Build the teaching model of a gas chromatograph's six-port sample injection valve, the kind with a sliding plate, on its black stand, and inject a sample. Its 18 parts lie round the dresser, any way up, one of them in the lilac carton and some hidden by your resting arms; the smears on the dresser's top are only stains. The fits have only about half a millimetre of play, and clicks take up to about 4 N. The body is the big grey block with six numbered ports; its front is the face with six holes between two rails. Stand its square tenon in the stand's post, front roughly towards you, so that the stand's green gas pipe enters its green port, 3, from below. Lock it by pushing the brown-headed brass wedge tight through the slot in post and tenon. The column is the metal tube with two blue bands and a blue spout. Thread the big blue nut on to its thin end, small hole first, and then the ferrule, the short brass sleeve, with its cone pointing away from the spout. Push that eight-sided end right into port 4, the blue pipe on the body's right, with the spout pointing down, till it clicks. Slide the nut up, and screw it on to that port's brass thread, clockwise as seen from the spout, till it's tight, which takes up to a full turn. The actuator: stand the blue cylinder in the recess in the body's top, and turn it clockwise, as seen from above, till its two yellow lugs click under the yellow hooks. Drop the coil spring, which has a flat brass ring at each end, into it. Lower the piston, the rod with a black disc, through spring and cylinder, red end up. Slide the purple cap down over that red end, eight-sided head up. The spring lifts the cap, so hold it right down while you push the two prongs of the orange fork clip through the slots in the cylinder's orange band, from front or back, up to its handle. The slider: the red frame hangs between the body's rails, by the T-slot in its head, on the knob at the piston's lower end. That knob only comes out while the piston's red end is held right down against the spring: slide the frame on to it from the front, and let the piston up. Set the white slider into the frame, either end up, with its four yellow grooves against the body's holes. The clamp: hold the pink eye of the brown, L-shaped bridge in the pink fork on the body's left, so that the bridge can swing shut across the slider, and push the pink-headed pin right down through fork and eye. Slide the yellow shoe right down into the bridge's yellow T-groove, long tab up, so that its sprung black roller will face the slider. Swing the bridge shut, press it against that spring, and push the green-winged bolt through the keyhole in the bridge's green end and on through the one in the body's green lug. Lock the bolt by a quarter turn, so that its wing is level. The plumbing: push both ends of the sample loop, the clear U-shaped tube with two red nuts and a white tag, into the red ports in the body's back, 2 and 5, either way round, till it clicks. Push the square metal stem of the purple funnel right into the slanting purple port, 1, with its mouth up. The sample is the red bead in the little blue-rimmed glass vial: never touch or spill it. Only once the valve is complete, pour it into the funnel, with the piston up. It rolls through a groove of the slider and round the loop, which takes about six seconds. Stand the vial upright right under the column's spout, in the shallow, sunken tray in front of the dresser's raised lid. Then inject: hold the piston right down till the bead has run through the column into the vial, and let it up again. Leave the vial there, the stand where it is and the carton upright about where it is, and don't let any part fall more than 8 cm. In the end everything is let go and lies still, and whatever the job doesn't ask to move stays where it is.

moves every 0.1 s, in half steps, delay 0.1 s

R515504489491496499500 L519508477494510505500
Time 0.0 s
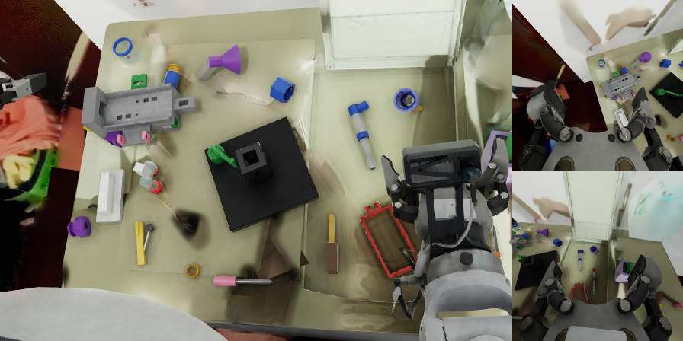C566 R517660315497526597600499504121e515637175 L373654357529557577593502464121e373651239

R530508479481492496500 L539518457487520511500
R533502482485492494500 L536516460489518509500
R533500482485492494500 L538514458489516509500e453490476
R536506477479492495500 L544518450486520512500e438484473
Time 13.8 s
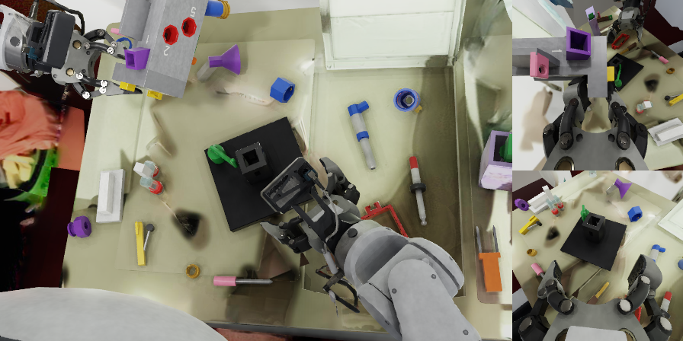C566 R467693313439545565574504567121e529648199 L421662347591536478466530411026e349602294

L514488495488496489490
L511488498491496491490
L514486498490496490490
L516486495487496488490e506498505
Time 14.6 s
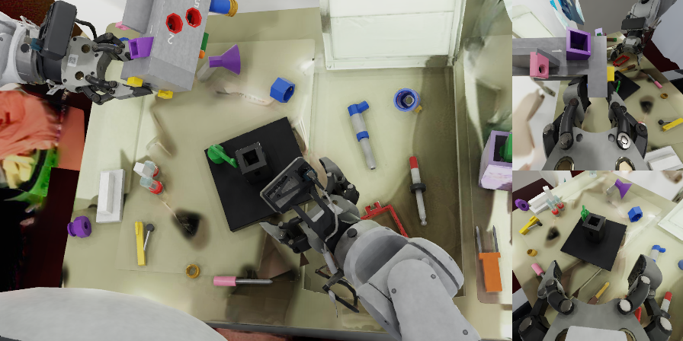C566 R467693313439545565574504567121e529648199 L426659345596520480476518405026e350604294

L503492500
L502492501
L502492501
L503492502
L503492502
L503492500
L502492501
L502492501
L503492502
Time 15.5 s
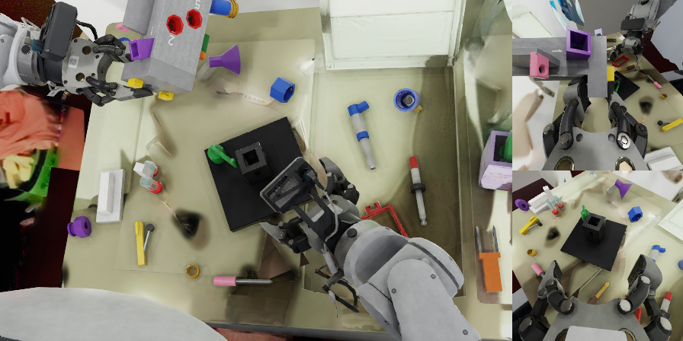C566 R467693313439545565574504567121e529648199 L426660345596520479476517405026e350605294

L503492502
L502492501
L502492501
L515484496485494489490
L526476492472488480490
L531478485469488475490
L531478485469488475490
L529478487469488478490
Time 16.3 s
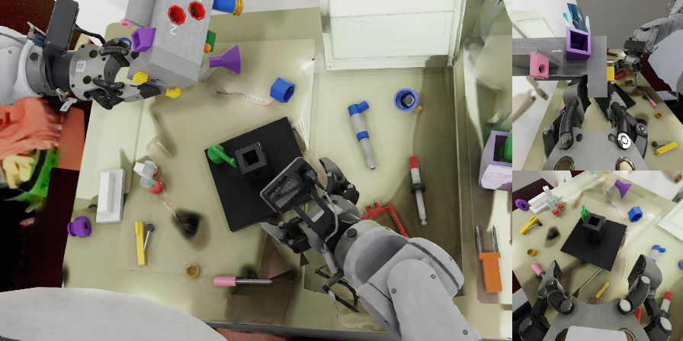C566 R467693313439545565574504567121e529648199 L431656344599505485485502401026e349608292

L528476486469488478490e490506490
L525476486469486478490e487500491
L526480484470486481490
L523478485468484482490
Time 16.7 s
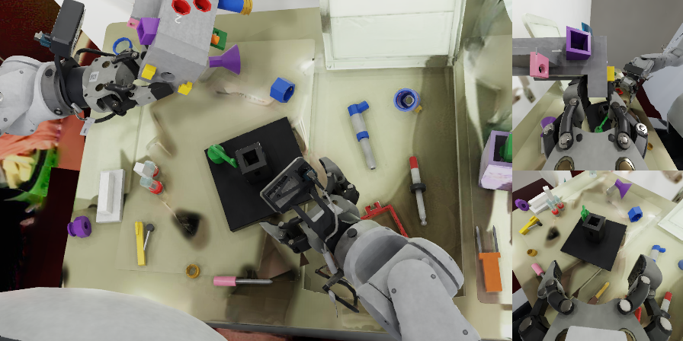C566 R467693313439545565574504567121e529648199 L436652342599487497494481402026e347610290

L521478485468484482490
L518474486470482481490
L519478484468482482490
L519478484467482484490e481490489
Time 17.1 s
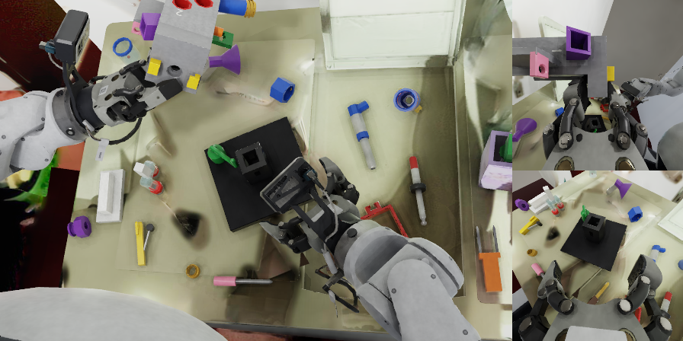C566 R467693313439545565574504567121e529648199 L440648340596477514504460409026e343611286

L518476486467482484490e484490491
L519476484468484482490
L519476484468484482490
L520478482468484482490
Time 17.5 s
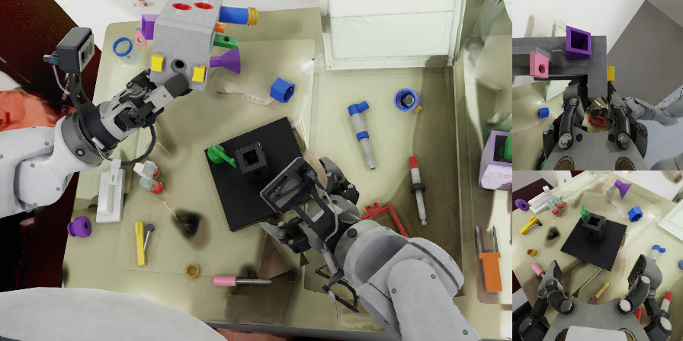C566 R467693313439545565574504567121e529648199 L444645339590472534510439422026e339610283

L519476484470482483490
L518480481470482483490
L518480481468482482490
L519486477468482482490
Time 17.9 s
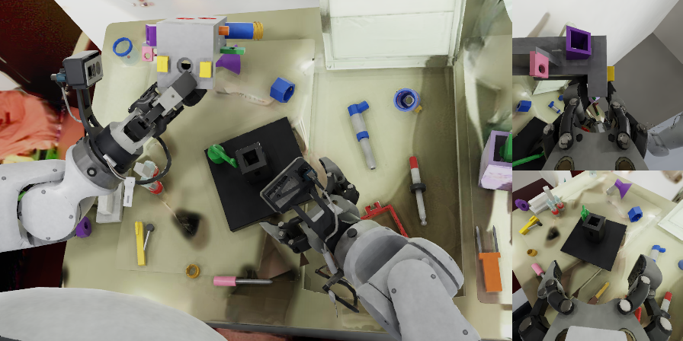C566 R467693313439545565574504567121e529648199 L447642336581473553513422439026e338611281

L522488474470480483490
L522494469470480483490
L523496465470482483490e512540479
L523502465469480485490e518546478
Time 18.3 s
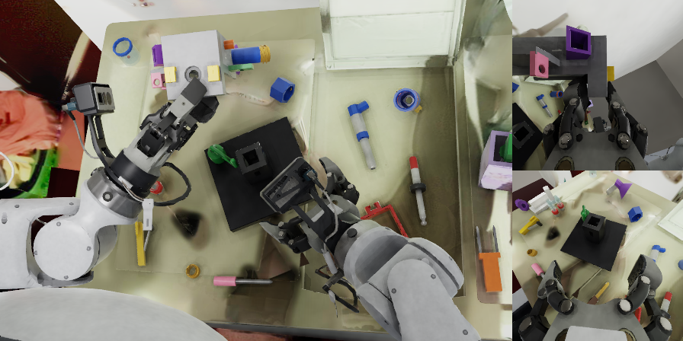C566 R467693313439545565574504567121e529648199 L450642332568479570513409460026e340616279

L521506464468478482490
L523504465472482484490
L521504468475486487490
L515498476481488489490
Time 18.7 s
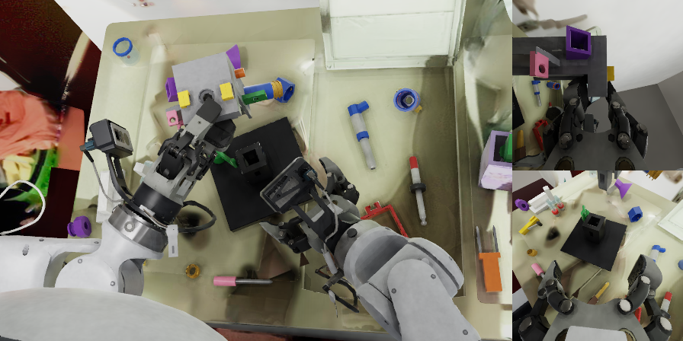C566 R467693313439545565574504567121e529648199 L454645326556490583509402483026e344624275

L511496485490494493490
L507496490495494494490
L506500492492492494490
L509502487490494493490
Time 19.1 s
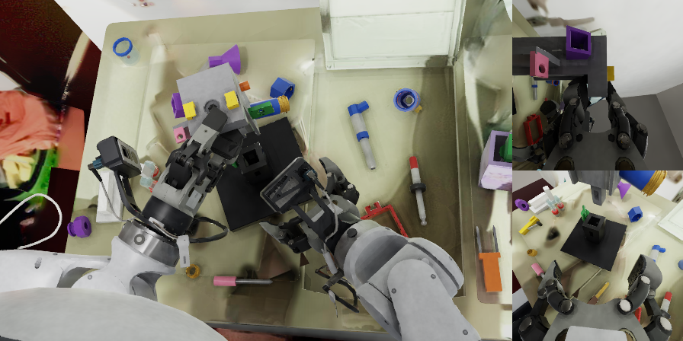C566 R467693313439545565574504567121e529648199 L455646323550495586505401492026e348629274

L508498489490494493490e512526477
L508498489490494493490e511528471
L507500487492494494490
L505496494495496496490
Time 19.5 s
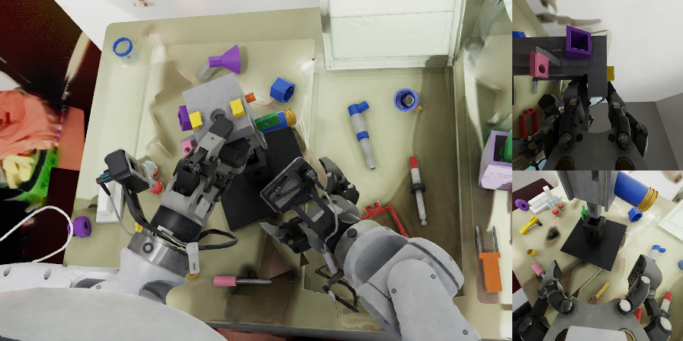C566 R467693313439545565574504567121e529648199 L457648320546500589502400499026e350633270

L503494500
L502490501
L500492500
L500492500
L500492500
L500492500
L500492500
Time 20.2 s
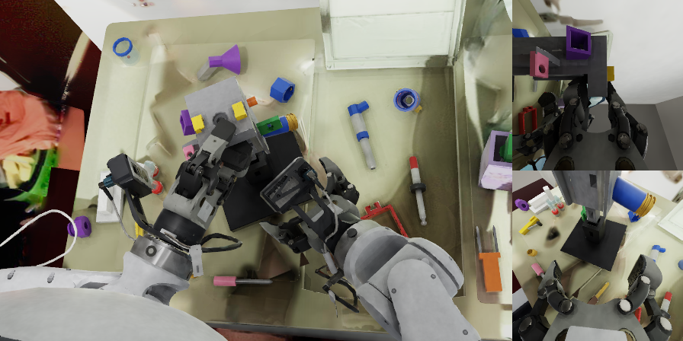C566 R467693313439545565574504567121e529648199 L457648320545502589502400501026e351634270

L500494500
L500496500
hold
hold
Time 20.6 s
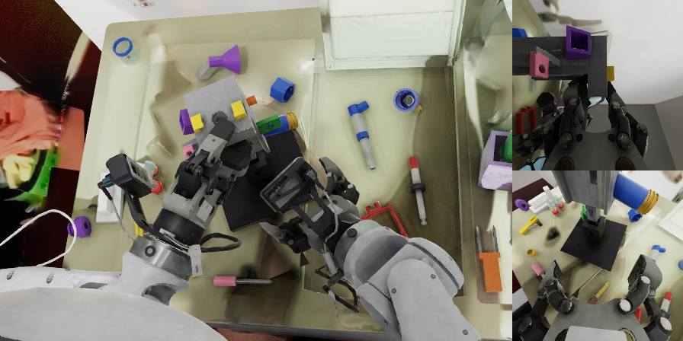C566 R467693313439545565574504567121e529648199 L457647320545501589501400500026e351634269

hold
L499504502
L497508500
L497510500
L500512500e500510483
L500508500e500512480
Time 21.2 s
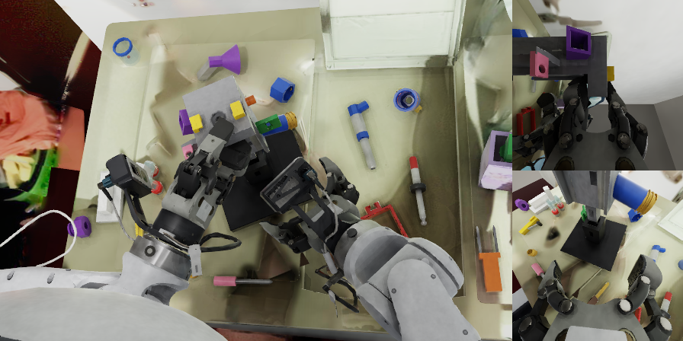C566 R467693313439545565574504567121e529648199 L457648320545500589501400500026e351634269

L498508503
L500504503
L503504500
L501504496
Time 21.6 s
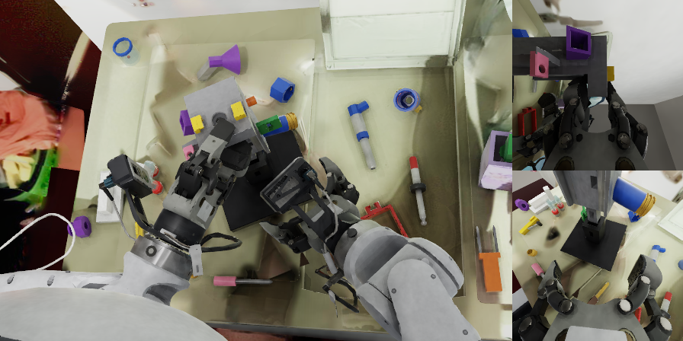C566 R467693313439545565574504567121e529648199 L457648320545501589501400500026e351635267

L498504496
L496506499e499508484
L496504502e499508484
L499508502
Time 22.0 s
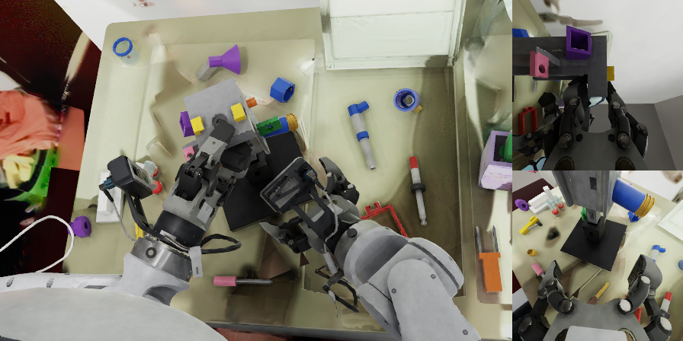C566 R467693313439545565574504567121e529648199 L457649320545501589501400500026e350636265

L502512501
L503510500
L500508500
L500506500
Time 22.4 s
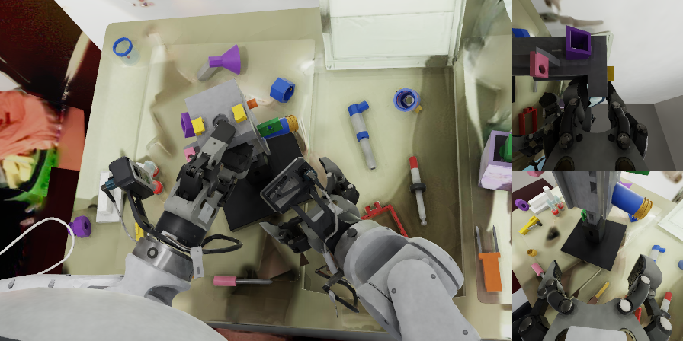C566 R467693313439545565574504567121e529648199 L457649320545500589501400500026e350636264

L500506500
L500506500
L500506500
L500506500
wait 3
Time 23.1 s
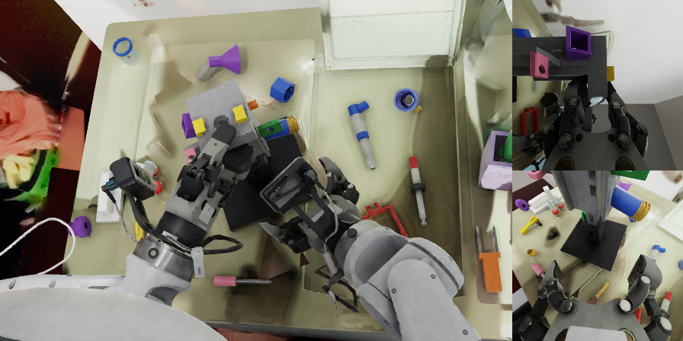C566 R467693313439545565574504567121e529648199 L457650320545501589501400500026e351636264

hold
L500508500
L500516500
L500520500
L500520500
L500518500
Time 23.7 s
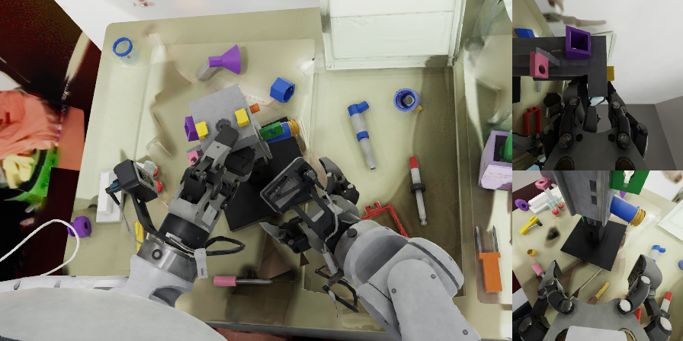C566 R467693313439545565574504567121e529648199 L457653320545501589501400500026e351637264

L501516498
L500514500e504508488
L500516500e505508486
L498518499
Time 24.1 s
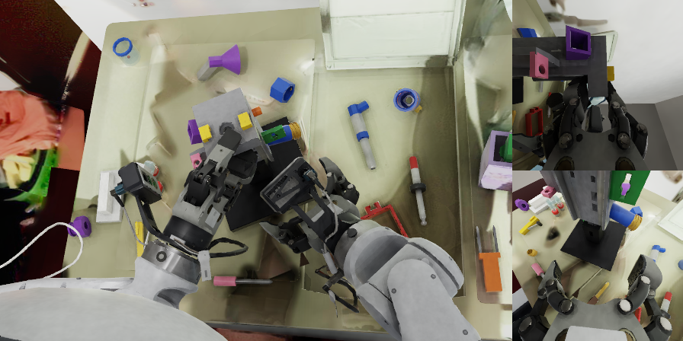C566 R467693313439545565574504567121e529648199 L457656320545500589501400500026e352638263

L498516499
L500510500
L500506500
L498506499
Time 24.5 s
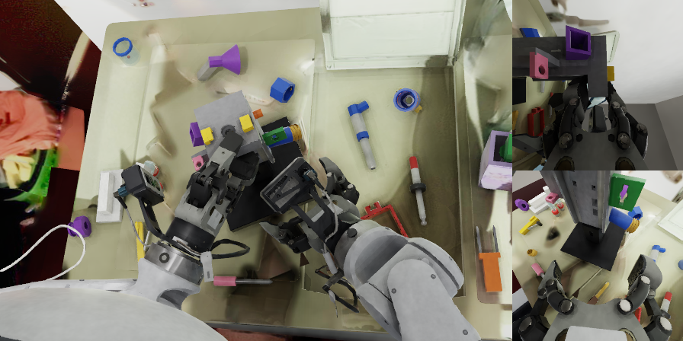C566 R467693313439545565574504567121e529648199 L457657320545500589501400500026e352638262

L498504499
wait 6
L498502499500498500520
L500500500500498500520
L502498501500500500517
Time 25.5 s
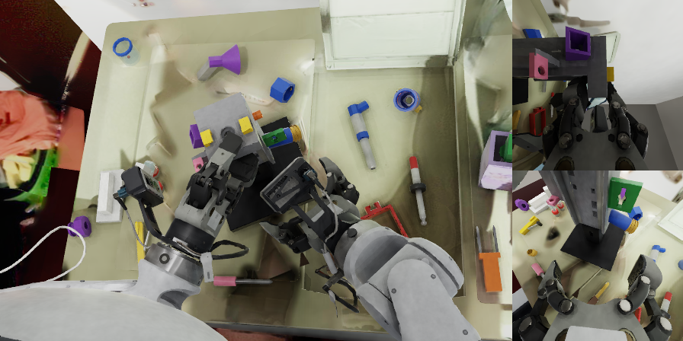C566 R467693313439545565574504567121e529648199 L457658320544501590501400500035e352638262

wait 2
L503496500
L503496500
L503496500
L503494502
L492494487506504499500
L480496476507506500500
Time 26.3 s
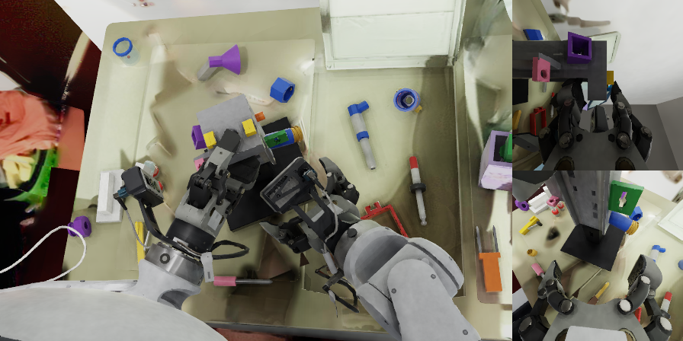C566 R467693313439545565574504567121e529648199 L456658320545500589501400499045e351638262

L477504474506506502500
L482502477506506502500
L487502481504504501500
L490502483502504501500
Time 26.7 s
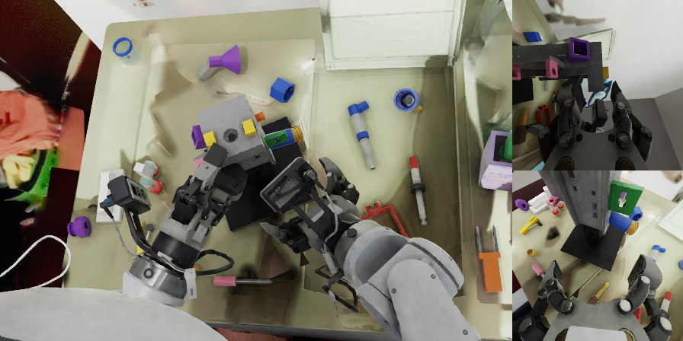C566 R467693313439545565574504567121e529648199 L452658315548496588502400494045e347636260

L491500486502504501500
L491498489
L492500487503502500500
L491500486503502500500
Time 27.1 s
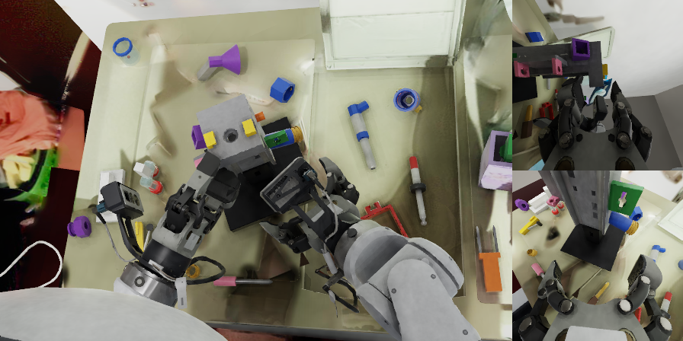C566 R467693313439545565574504567121e529648199 L451657313550495586503400493045e345634260

L493502493
L497502498
hold
hold
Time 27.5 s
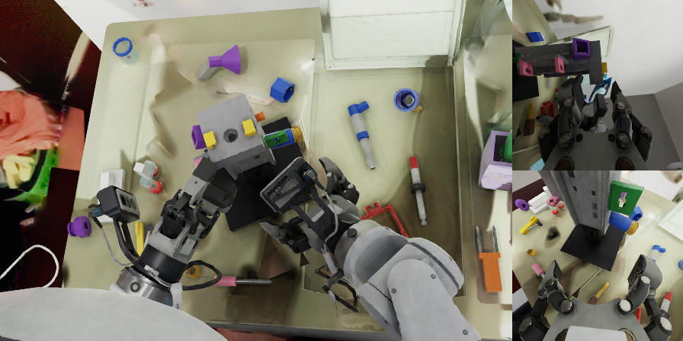C566 R467693313439545565574504567121e529648199 L449658312551494586503400492045e343634259

hold
R523484506498498499500 L507482473507516500482
R548470512 L514466446513532502482
R541476515 L507478463509522501488
R542478510499500494500 L507478466509520501500
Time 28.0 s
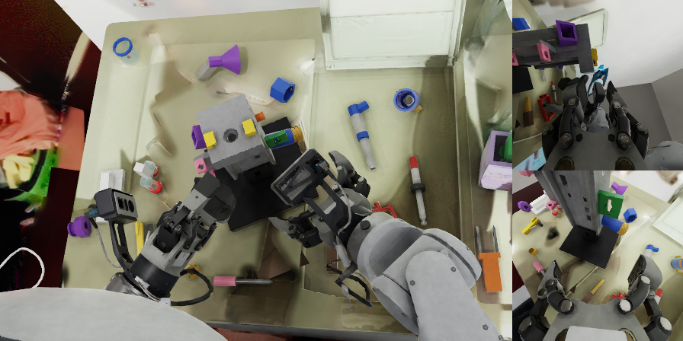C566 R471690315438546564573505568121e532647199 L451654305561490579502401486029e340630259

R549470511 L515466449513530502500
R539474514 L507476466509520501500
R541478512501500496500 L507478466509522501500
R551470512 L515468449513532502500
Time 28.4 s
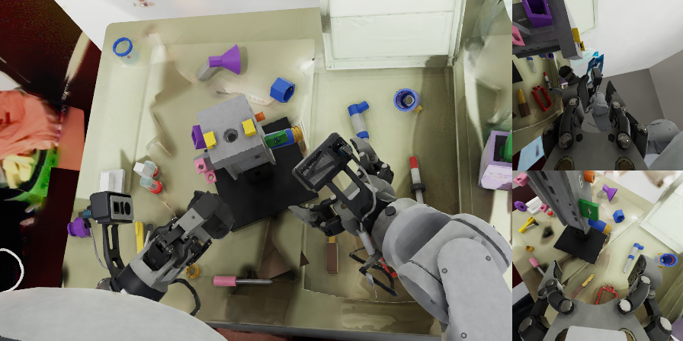C566 R479685316439548563573504568121e536646200 L453649297573486567500402479028e335626260

R566460518499498494500 L515468445519534501500e476474495
R564462517499498494500 L516472447520534500500e484480495
R553468516 L516482455522530501500
R541478512 L516486457526530499500
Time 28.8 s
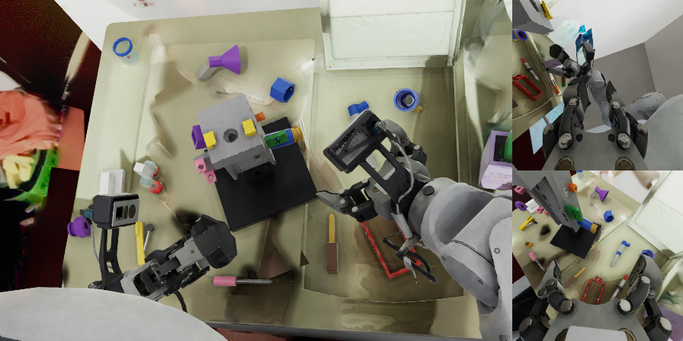C566 R490678319439549562572504569121e542643202 L457643286587479544494406467028e332621261

R521490505 L519494460527530497500
R509498501 L521500464527528497500
L523502465527528497500
L523502465528528496500
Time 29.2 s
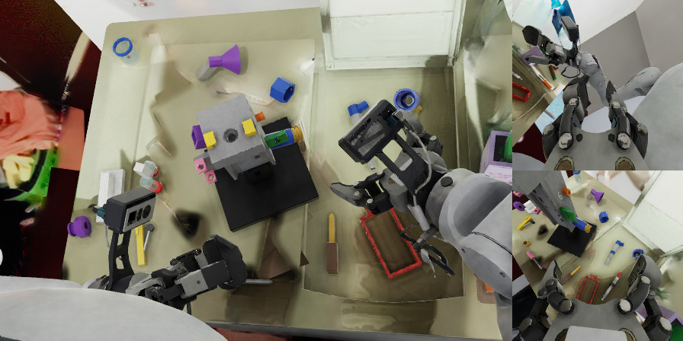C566 R493676320439549562572503569121e544642203 L461642277594471520483414453028e333621264

L522502466528526496500
L523502468528526496500
L523500468528528496500
L523500468528528496500
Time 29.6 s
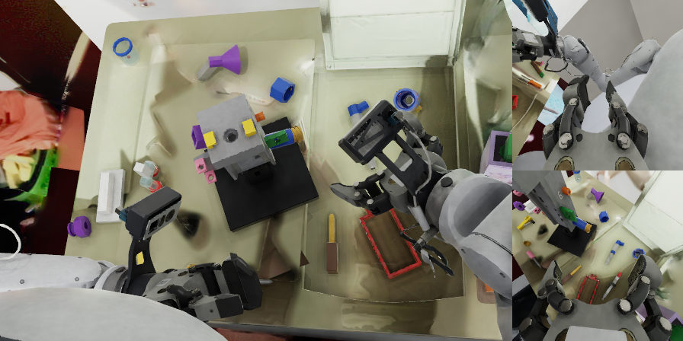C566 R494676320439550562572503569121e544642203 L465642268594466494469425441028e338623269

L522500466530526497500
L522502466530526497500
L519504470530528497500
L517508473528528498500
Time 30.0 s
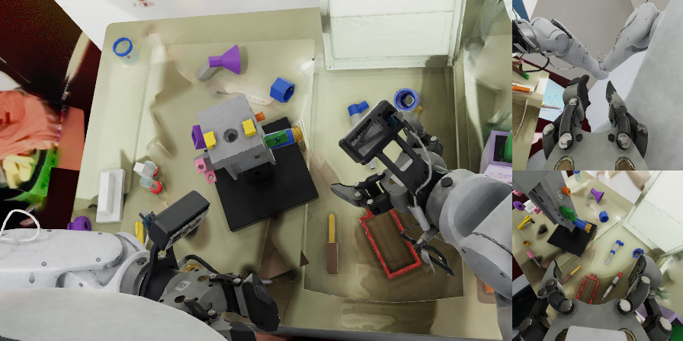C566 R494676320439550562572503569121e544642203 L469642260589467468454439435028e344625275

L513510475529526504500
L510514475530526507500
L505516476529526508500
L502520480530526509500e530466551
